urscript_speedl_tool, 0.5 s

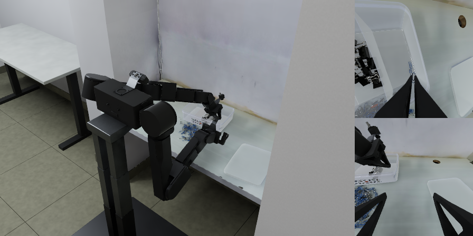R 228 1094 1461, 61 36 71, 76 -1 -65, 99. L 251 1134 1661, 50 86 3, 59 -32 -74, 5. Camera 1214, 0 56 83, 100 0 0

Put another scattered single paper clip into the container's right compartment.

speedl(in_tool([0.000, 0.000, 0.000, 0.00, 0.00, 0.00]), a=5) # right
rq_move(2) # right
speedl(in_tool([-0.003, -0.004, 0.033, 0.00, 0.00, 0.00]), a=5) # left
rq_move(243) # left
